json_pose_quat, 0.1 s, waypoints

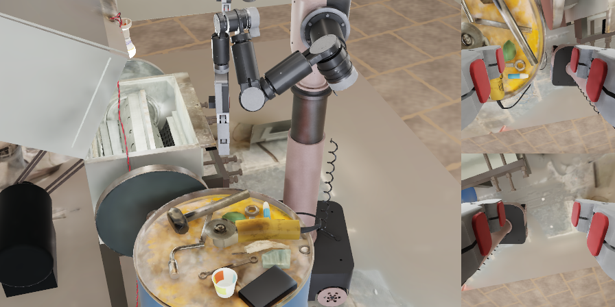R 344 -420 246, 2 2 -100, -3 -100 -2, 106. L 334 428 253, -2 1 -100, -1 -100 -1, 106. Base. Head 0 39. Camera 295 1954 1378, 1 -79 -61, -100 -1 0
{"right": {"position": [0.344, -0.420, 0.246], "rotation": [0.009, -1.000, 0.014, -0.012], "gripper": 0.106}, "left": {"position": [0.334, 0.428, 0.253], "rotation": [0.006, -1.000, 0.007, 0.012], "gripper": 0.106}, "base": [0.000, 0.000, 0.000], "head": [0.000, 0.685]}

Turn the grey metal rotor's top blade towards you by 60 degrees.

{"right": {"position": [0.345, -0.420, 0.247], "rotation": [0.008, -1.000, 0.015, -0.013]}, "left": {"position": [0.335, 0.428, 0.253], "rotation": [0.007, -1.000, 0.007, 0.011]}, "base": [0.010, -0.002, -0.007]}
